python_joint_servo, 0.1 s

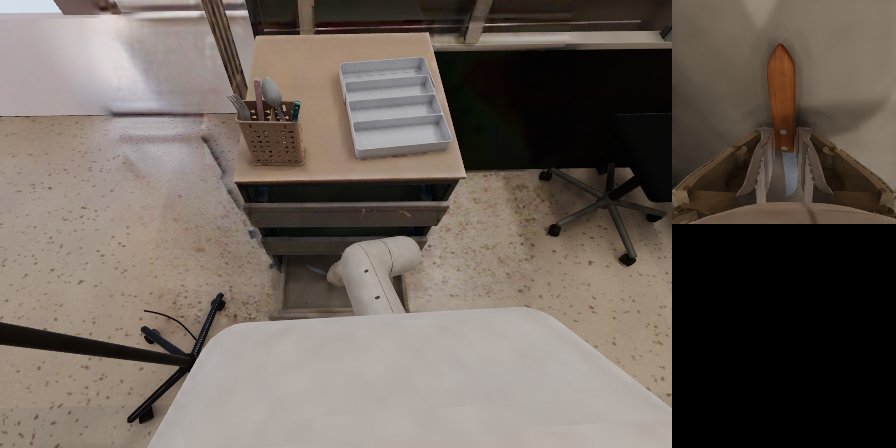R joints 17 87 20 76 -123 12 -104, 615 22 91, 27 24 -93, -86 49 -12, 16. Camera 171 29 1454, 46 -3 -89, -6 -100 0
arm.servo_j([0.294, 1.517, 0.347, 1.320, -2.155, 0.201, -1.818])
arm.gripper.move(0.016)

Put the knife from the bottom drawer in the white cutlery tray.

arm.servo_j([0.283, 1.490, 0.357, 1.357, -2.158, 0.212, -1.819])
arm.gripper.move(0.000)
